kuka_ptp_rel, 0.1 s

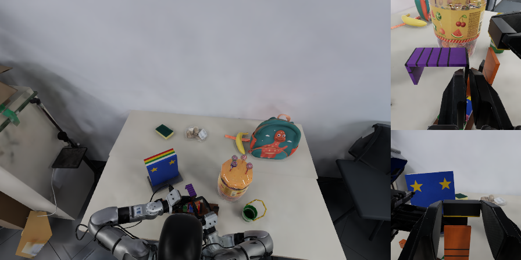R joints -54 -64 98 -41 20 -35 -74, 236 -46 190, 86 44 24, 47 -88 -9, 36. L joints -71 78 -77 -40 -75 -1 8, 255 -6 153, 46 -84 -28, -88 -48 1, 4. Camera -78 -38 1030, 64 3 -77, 8 -100 3

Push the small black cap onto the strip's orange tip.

R: PTP_REL {A1 0.42, A2 0.76, A3 0.02, A4 0.62, A5 -0.51, A6 0.05, A7 -0.20}
R: GRIP(0.0)
L: GRIP(0.0)
